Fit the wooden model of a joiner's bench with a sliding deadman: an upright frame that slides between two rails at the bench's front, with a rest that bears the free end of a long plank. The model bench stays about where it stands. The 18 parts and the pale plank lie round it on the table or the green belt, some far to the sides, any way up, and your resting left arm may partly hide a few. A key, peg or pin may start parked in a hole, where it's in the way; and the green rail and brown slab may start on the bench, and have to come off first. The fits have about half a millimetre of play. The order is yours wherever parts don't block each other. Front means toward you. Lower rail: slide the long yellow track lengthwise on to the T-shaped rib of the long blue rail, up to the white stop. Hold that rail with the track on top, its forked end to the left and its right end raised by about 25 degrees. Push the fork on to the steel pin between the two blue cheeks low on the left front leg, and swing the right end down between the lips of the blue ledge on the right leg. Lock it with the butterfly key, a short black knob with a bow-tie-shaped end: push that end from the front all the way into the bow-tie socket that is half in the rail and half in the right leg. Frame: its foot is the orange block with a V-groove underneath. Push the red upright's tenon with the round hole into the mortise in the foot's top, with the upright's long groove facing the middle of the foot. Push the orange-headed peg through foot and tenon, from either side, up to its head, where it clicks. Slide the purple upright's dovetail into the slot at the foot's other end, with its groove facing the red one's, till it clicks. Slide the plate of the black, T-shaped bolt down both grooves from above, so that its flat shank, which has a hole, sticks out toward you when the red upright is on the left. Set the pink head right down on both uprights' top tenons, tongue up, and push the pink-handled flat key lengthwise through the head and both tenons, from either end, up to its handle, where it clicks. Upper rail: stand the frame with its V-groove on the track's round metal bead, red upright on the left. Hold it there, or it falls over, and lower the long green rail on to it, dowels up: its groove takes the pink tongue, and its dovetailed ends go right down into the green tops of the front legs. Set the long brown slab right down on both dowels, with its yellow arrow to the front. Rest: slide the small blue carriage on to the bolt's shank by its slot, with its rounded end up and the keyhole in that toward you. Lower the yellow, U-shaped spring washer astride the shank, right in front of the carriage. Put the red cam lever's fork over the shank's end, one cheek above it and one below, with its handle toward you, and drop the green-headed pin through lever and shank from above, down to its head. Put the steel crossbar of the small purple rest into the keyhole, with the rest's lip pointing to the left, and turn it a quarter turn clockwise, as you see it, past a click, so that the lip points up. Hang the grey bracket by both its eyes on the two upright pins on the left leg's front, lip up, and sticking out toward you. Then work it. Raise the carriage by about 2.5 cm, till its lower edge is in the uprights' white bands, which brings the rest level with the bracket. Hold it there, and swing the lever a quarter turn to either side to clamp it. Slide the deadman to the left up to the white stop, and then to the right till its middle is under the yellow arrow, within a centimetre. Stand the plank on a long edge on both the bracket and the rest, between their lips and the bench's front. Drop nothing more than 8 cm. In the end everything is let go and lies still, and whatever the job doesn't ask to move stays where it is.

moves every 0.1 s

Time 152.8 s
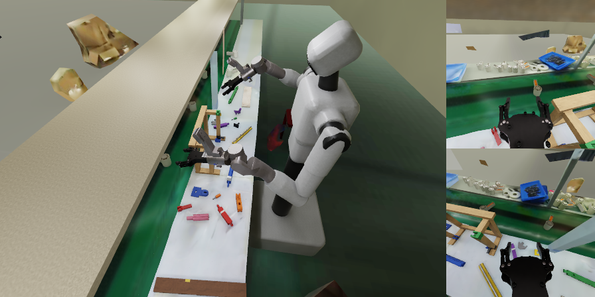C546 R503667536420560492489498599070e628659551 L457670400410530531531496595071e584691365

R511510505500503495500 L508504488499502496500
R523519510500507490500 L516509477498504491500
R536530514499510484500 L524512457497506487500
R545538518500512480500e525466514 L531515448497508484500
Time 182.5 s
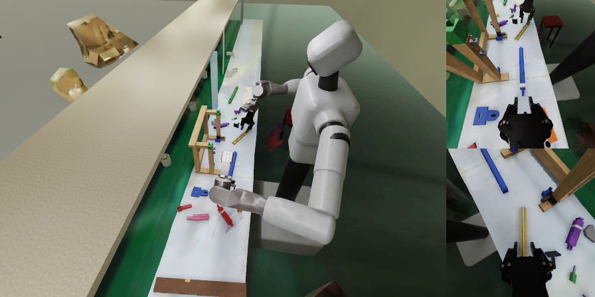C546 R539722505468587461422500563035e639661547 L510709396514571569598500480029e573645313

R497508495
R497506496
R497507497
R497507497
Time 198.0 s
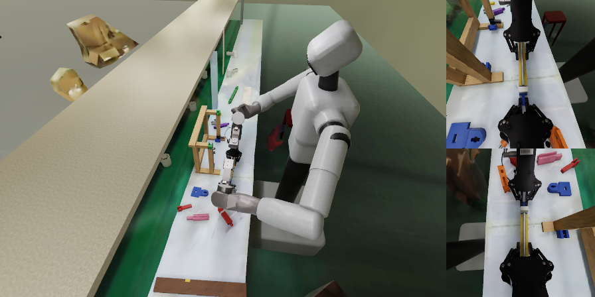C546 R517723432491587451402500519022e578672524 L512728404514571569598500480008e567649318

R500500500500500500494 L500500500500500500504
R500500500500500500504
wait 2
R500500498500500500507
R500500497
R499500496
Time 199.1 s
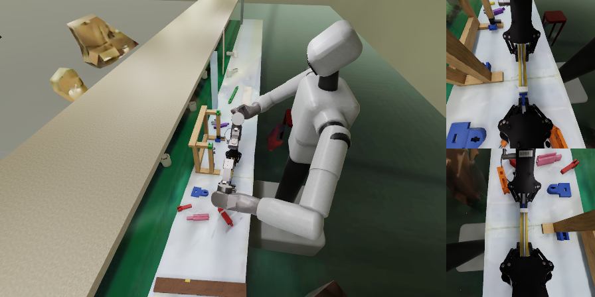C546 R517723431491587451402501519022e577672522 L512728404514571569598500480008e567649318

R500500500
hold
hold
hold
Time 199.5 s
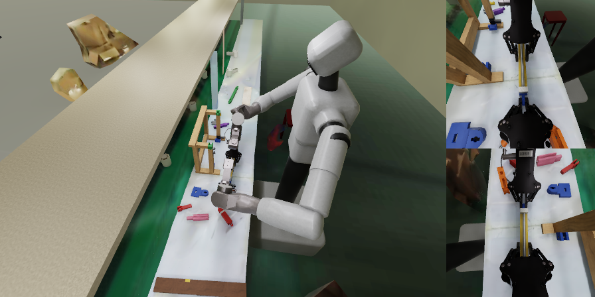C546 R517723431491587451402500519022e577672522 L512728404514571569598500480008e568649318

R500500500500500500514 L500500500500500500514
R500500500500500500513 L500500500500500500513
R500500500500500500509 L500500500500500500510
hold
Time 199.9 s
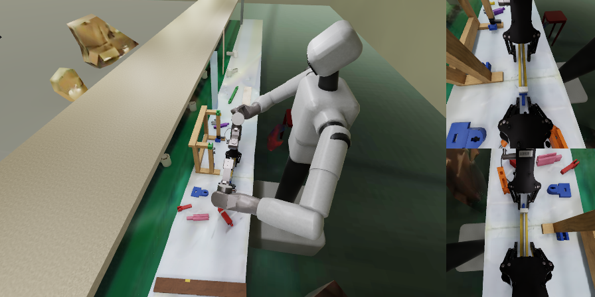C546 R517723431491587451402500519034e577672523 L512728404514571569598500480020e568649318

hold
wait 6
R501492504
R502483509
R501476513 L499493494
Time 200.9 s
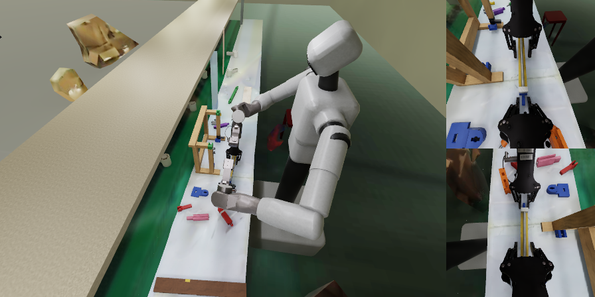C546 R518720433491587451402501519034e577671525 L512728403514571569598500480020e568649317

R500474516499501500500 L498486487
R500477521498503498500 L495481483
R500480525496505497500 L494479483
R500476534494507496500 L496478498500502505509
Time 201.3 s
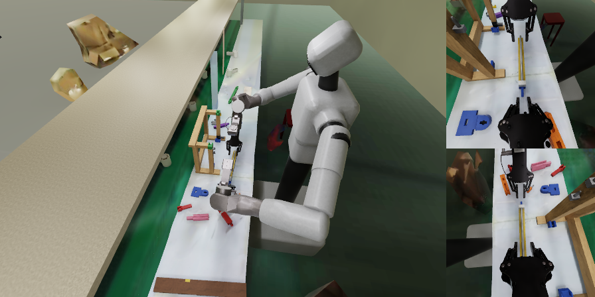C546 R518710442492585447403506523034e580667532 L511721398513571569598501480021e569645315

R501473542493509494500 L498477513499504509509
R500468551493511493500 L501473528498507513506
R501466554492511493500e525476536 L500470535498509516500
R500465556491511493500e527472536 L500473546498511520500
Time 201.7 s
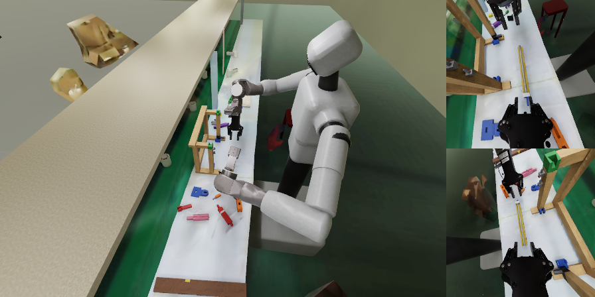C546 R520697461494578438408520535034e590661544 L510711408505575565594519470028e569643315

R498465559493512493500 L500478553498513524500
R498470549494510494500 L503483558498515525500
R499477540495508495500 L504489558498514524500
R500485527496506496500e513478515 L505492558498514523500
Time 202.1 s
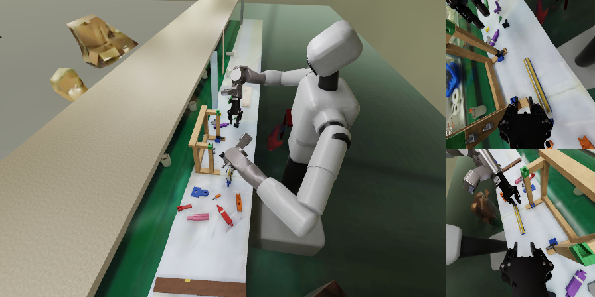C546 R520685478492572431416532543034e598653553 L508706430489577562573549453028e562647321

R499490518498504498500e509479513 L505494557497514523500
R500496511 L505495558497514524500
R499498504 L506496559498514524500
L506499557498514523500
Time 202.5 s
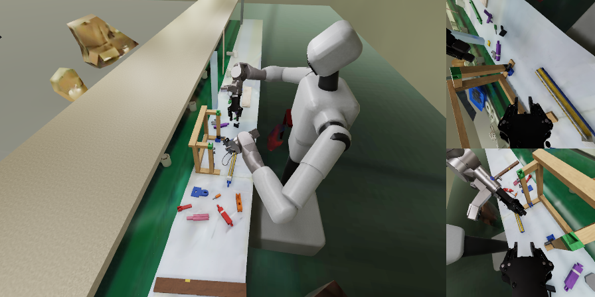C546 R520683482491572431417533545034e600648556 L508704452473573562541567439028e552654333

Re500490504 L505502556497514523500
Re501488505 L504510556496513523500
R499501503 L504517555497513523500
R500500501 L505524544497511518500
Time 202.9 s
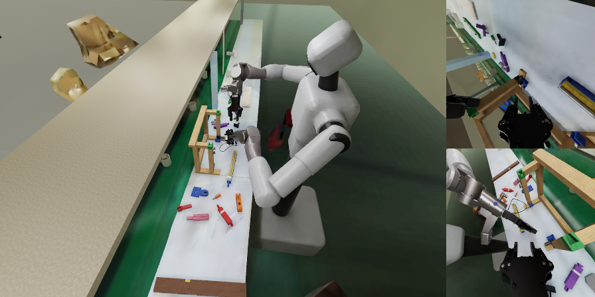C546 R520683482491572431417533545034e600645557 L509708474460564565505573431028e545659348

L504528533497508513500
L502522521498505509500
Re500492503 L503517513499503505500
Re500492503 L501509505
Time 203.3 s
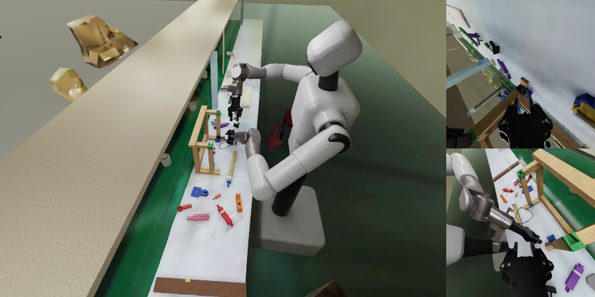C546 R520684482491572431417533545034e600644558 L509715482457561567492571430028e543661357

L501504501
hold
hold
hold
L498507506
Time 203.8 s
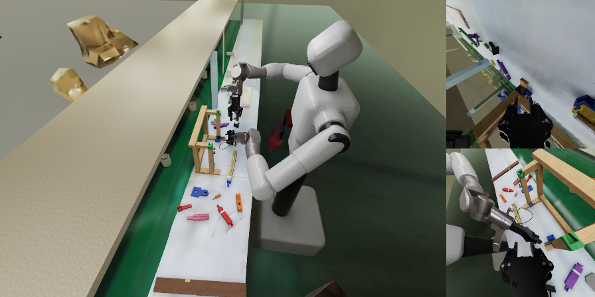C546 R520683482491572431417533545034e600643558 L509716483457561567492571430028e543662357

L496512511499501501500
L496513512
L498507507
L497506505
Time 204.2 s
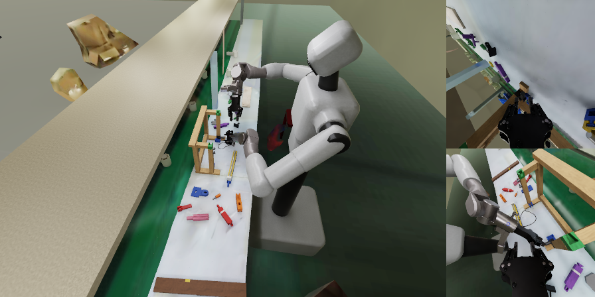C546 R520683482491572431417533545034e600643558 L507720486457561567490570430028e543663362

L497506506
L497506506
L498505506
L498505505
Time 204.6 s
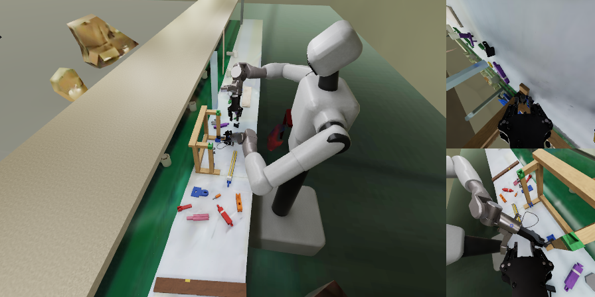C546 R520683482491572431417533545034e600643558 L505722488457561567490570430028e543664364

L498505505
L498505505
L499503504
L501502502
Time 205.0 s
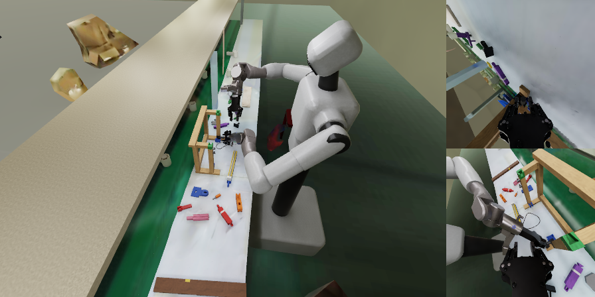C546 R520683482491572431417533545034e600643558 L505723490457561567490570430028e543664366

L501501500500500500472
L501500500500500500472
L501500500500500500484
L501500500500500500488
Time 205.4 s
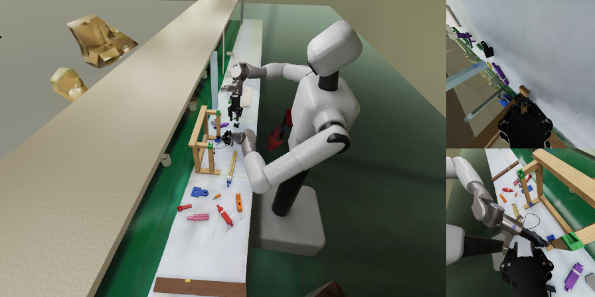C546 R520683482491572431417533545034e600643558 L505723490457561567490570430014e543664366

L501500500500500500488
L501500500500500500488
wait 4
L503500500
L506500499
L505500499
L505501499
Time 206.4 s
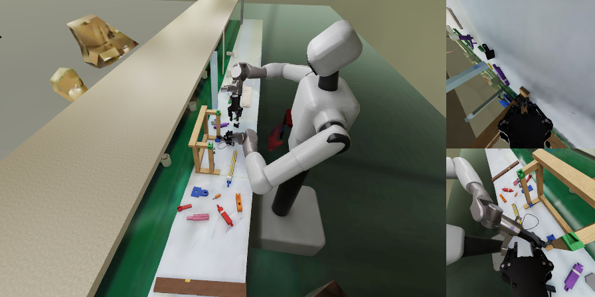C546 R520683482491572431417533545034e600643558 L507723490457561567490570430013e543665365

L505500499
L504500500
L505500499
L506501499
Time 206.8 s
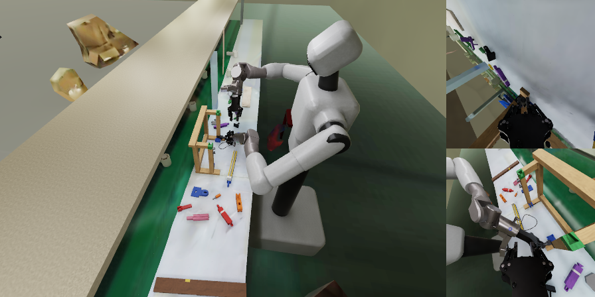C546 R520683482491572431417533545034e600643558 L509723490457561567490570430013e543665365

L505501499
L504501499
L505500499
L505500499
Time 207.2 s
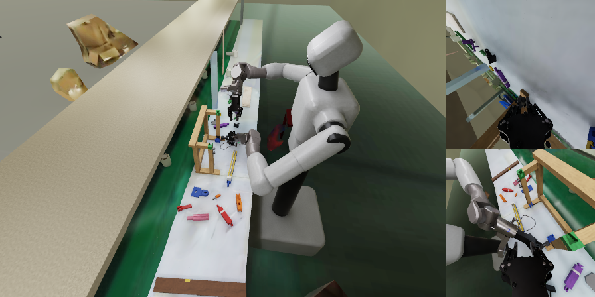C546 R520683482491572431417533545034e600643558 L511723489457561567490570430013e544665364

L502500499
hold
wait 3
L500494491505498496490
L501487483510495493490
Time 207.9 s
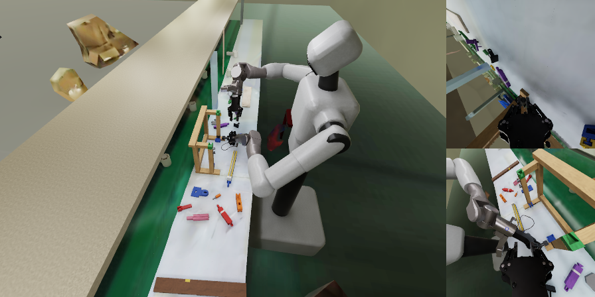C546 R520683482491572431417533545034e600643558 L512722487458559569494574433013e546666360

L500478470516492490490
L503471464521490487490
L501472456522489486490
L501474455523490486490
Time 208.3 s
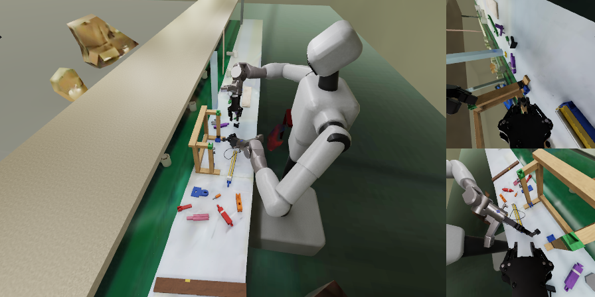C546 R520683482491572431417533545034e599643558 L513710473458544579517590459013e556666341

R500509492502498502500e496497500 L499481449522490486490
R500517483504495504500e491500497 L498486444521489486490
R503527471506492505500 L496492439520489487490
R502534463508490507500 L496497436520490487490
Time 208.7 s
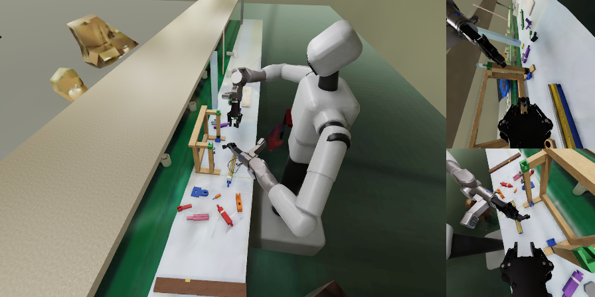C546 R519692475490577436412523541034e596644556 L512704450453526584539592493013e570661323

R504538458508488507500 L495501434519490488490
R505538457508488506500 L494505434517491488490
R505538458508489506500 L495506445514493490490
R504537458507489507500 L494505454511493492490
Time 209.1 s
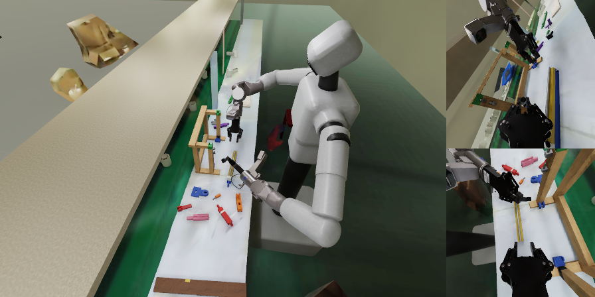C546 R520708459491583445405509529034e587651549 L511704427446513583552583520013e579652314

R504531464506491506500 L496503470508495495490
R504527471505492504500 L497502479505497497490
R502518481504495502500 L498500490503499498490
R501512487503497502500 L498500496
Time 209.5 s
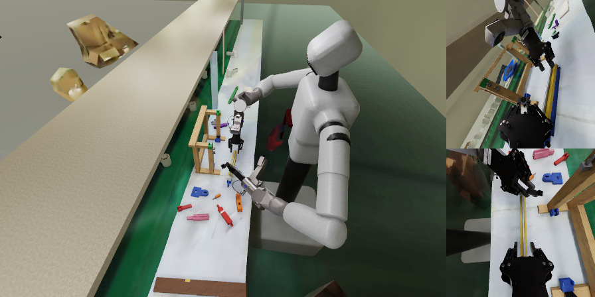C546 R521717449491586450402501521034e580656543 L510705420444510582555579528013e581650312

R499505494
R500502497
hold
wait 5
R499508496
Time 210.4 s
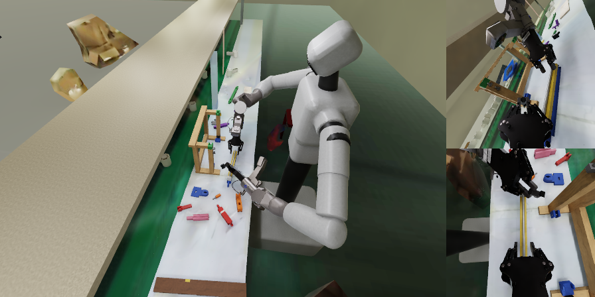C546 R520718448490587451402500520034e579657541 L510705420444510582555579528013e581650312

R499514493
R501516491
R501510494
R501508495
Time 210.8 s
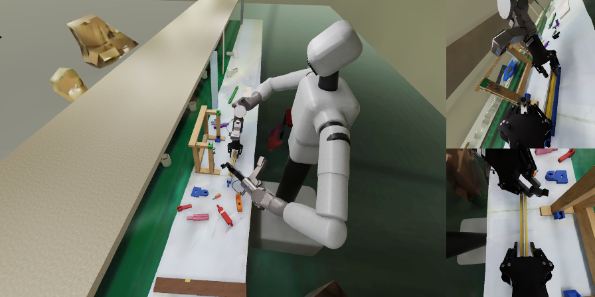C546 R520722446490587451402500520034e579659539 L510705420444510582555579528013e581650312

R500508495
R501508495
R500507496
R500507496
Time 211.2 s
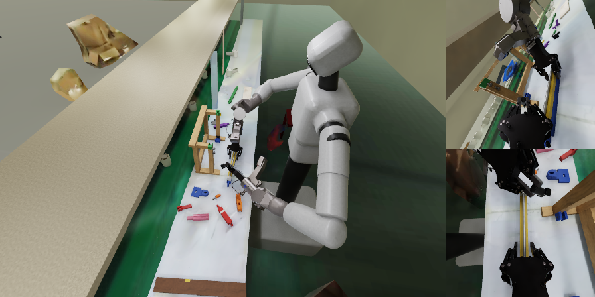C546 R519725444490587451402500520034e578660538 L510705420444510582555579528013e581650312

R500507496
R501507496
R501504497
R501502498
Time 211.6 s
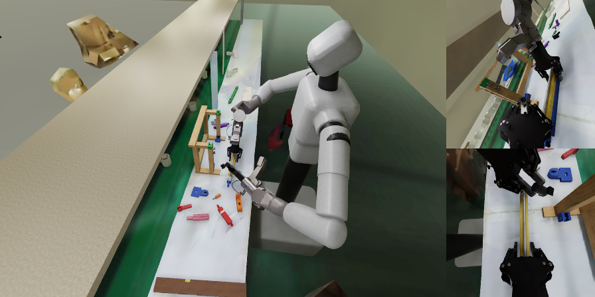C546 R519727443490587451402500520034e578661536 L510705420444510582555579528013e581650312

R500501499500500499465
R500501500500500499465
R501500500500500500479
R501500500500500500479
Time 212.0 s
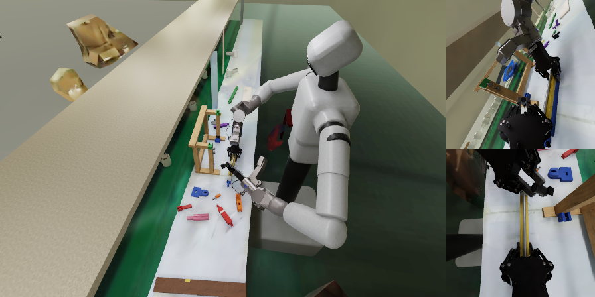C546 R519728443491587451402500520022e577661536 L510705420444510582555579528013e581650312

R501500500500500500479
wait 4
R500491500
R500481500
R498473499
R498471500
